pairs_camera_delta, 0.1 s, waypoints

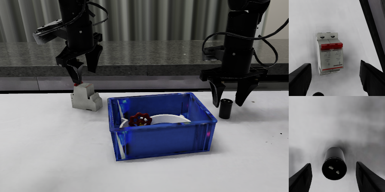R 201 12 502, 0 89 46, 99 -7 13, 51. L -155 -61 538, -9 76 64, 38 -57 73, 59. Camera 252, -1 -92 -38

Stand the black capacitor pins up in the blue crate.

R: position x=+0 y=+8 z=+6 rotation rx=+0.6 ry=+0.1 rz=+0.0 grip=+1 | L: position x=+0 y=+0 z=+0 rotation rx=-0.1 ry=-0.5 rz=-0.2 grip=-1
